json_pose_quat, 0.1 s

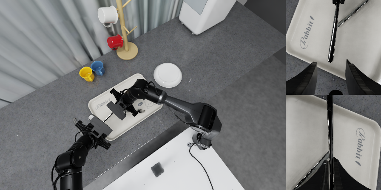R 373 2 108, 19 51 -84, 92 21 34, 4. L 333 117 135, 43 -35 -83, -89 -30 -34, 39. Camera 155 -4 760, 29 -20 -93, -56 -83 0
{"right": {"position": [0.373, 0.002, 0.108], "rotation": [0.078, -0.564, -0.775, -0.275], "gripper": 0.004}, "left": {"position": [0.333, 0.117, 0.135], "rotation": [0.006, 0.753, -0.590, 0.292], "gripper": 0.039}}

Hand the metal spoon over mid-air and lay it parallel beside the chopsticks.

{"right": {"position": [0.367, 0.010, 0.115], "rotation": [0.086, -0.552, -0.781, -0.280], "gripper": 0.000}, "left": {"position": [0.337, 0.094, 0.130], "rotation": [0.024, 0.726, -0.617, 0.304]}}
